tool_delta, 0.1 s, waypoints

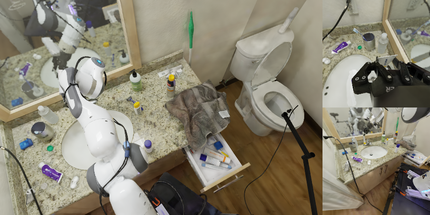R -517 967 533, -69 70 -20, -27 0 96, 55. Camera 1143, -1 89 46, 100 1 0

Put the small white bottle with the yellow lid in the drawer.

R499490494500498500460
